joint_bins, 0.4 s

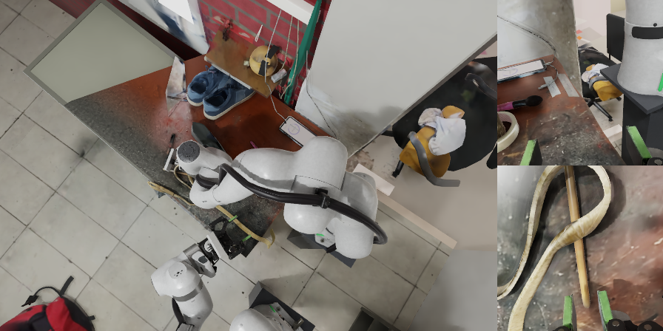R joints 26 19 -10 -131 7 149 -11, 509 -87 51, -1 0 -100, 38 -92 -1, 24. L joints 81 41 -76 -158 -40 129 144, 265 -13 146, -33 -91 -24, -94 34 1, 77. Camera 215 40 1373, 13 -19 -97, -82 -58 1

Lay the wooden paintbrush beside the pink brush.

127 133 129 130 129 131 127 68 128 128 128 128 128 128 128 223
